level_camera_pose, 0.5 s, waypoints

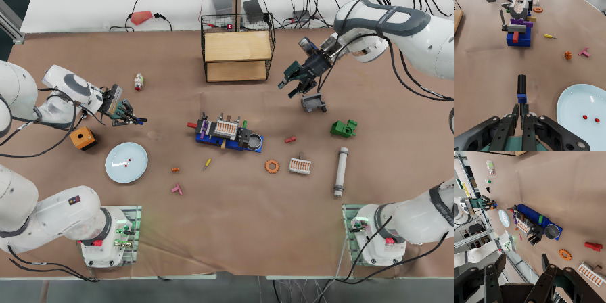R 201 800 513, -69 62 -38, 68 73 -6, 65. L -421 972 484, 58 81 -12, -16 -3 -99, 10. Camera 1055, -2 94 33, 100 2 0
R550700378431562462568573494065 L395743371558581488484497401010

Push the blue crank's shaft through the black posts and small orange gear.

R520688373418549470555581483065 L431727371570570484481497402000
